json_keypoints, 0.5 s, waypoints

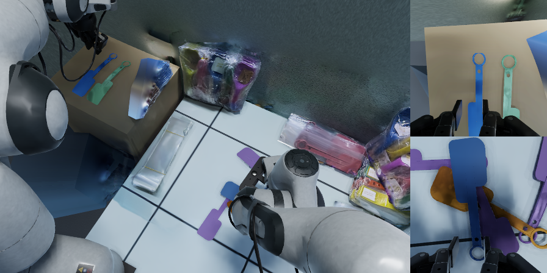R 379 -108 54, 0 1 -100, 98 -18 -1, 38. L 559 588 250, 5 13 -99, -8 -99 -14, 32. Camera 84 -38 954, 43 20 -88, 43 -90 0
{"right": {"points": [379.4, -109.4, 174.0, 350.4, -102.4, 54.2, 407.7, -113.2, 53.9]}, "left": {"points": [553.0, 572.0, 369.0, 556.9, 562.2, 246.7, 561.1, 613.6, 253.8]}}

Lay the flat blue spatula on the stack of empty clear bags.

{"right": {"points": [387.2, -77.3, 157.1, 358.2, -74.5, 37.2, 415.8, -79.5, 37.1]}, "left": {"points": [552.8, 572.3, 369.0, 556.7, 562.4, 246.7, 560.9, 613.9, 253.8]}}
